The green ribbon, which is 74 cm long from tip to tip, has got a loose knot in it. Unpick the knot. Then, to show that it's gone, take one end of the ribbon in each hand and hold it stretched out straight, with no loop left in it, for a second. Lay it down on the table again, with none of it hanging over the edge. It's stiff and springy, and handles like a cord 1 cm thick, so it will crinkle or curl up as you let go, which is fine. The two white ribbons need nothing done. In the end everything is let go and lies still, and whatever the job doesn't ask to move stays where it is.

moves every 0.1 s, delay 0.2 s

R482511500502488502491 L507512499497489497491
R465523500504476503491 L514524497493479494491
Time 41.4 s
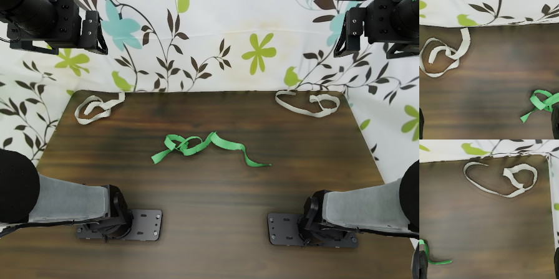C558 R571565331501590544600501494099 L433565335500589546600501497098

R449530499505466505486 L518532496491470492486
R442528497507461506491 L517531495492464491490
R440527497508460506487 L516531496492460491487
R439528497508459507490 L515531496492459491491
R440528496508459507486 L516533497492458492486
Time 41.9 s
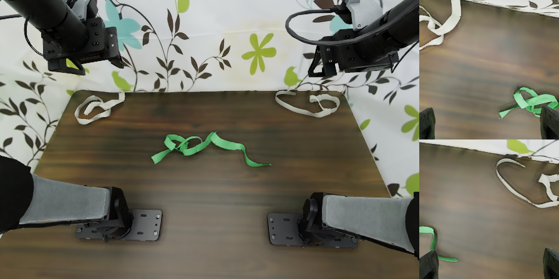C558 R558577332484588545597505524080 L441576334498594535598494521079

R440528495508459507490 L517535497491458492490
R440528494508458508487 L517535497491458492486
R440527494508458508491 L517534497491458491490
R441530494507458508486 L519534497491459491486
R441531493506459508490 L521535496491460491491
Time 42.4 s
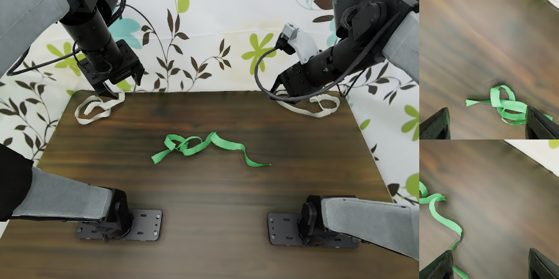C558 R536591332457582537572507569057 L450590332495598519576491564056

R442531492506459508486 L524536496490460490487
R442530491507459508490 L525536495490460489490
R444531491507459508486 L525536494490460489486
R446531490507459509491 L526536493489461489490
R450529491505465509495 L525535493491471492495
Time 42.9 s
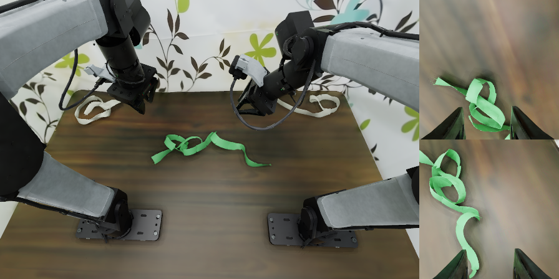C558 R514606332438577514528506596034 L458604332500600505537495593034

R453524494505471511500 L524535493494481494500
R455519498505476512500 L522534493496490496500
R457519499504479512500 L520534493497494498500
R469509499503485509500 L514523493497496499500
R481498500503491507500 L507512494497497500500
